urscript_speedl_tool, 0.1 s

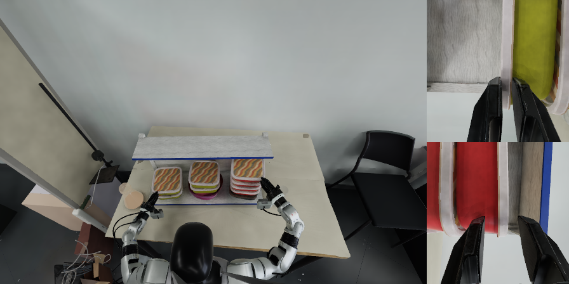R 209 758 424, -50 -1 87, -5 -100 -5, 29. L -302 900 432, 36 0 93, 0 100 0, 9. Camera 1016, -1 76 65, 100 1 0

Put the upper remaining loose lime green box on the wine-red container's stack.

speedl(in_tool([0.001, -0.004, 0.002, 0.00, 0.00, 0.00]), a=5) # right
rq_move(165) # right
speedl(in_tool([-0.005, -0.029, 0.008, 0.00, 0.00, 0.00]), a=5) # left
rq_move(255) # left
